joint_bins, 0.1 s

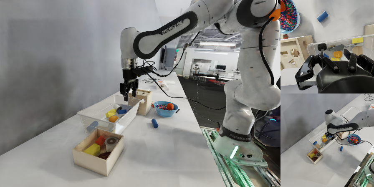R joints 6 6 1 -115 -5 119 24, 560 54 156, -4 -7 -100, 23 97 -8, 75. Camera 358 622 366, 24 -93 -28, -96 -27 8

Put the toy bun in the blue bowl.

128 135 128 137 130 128 116 215
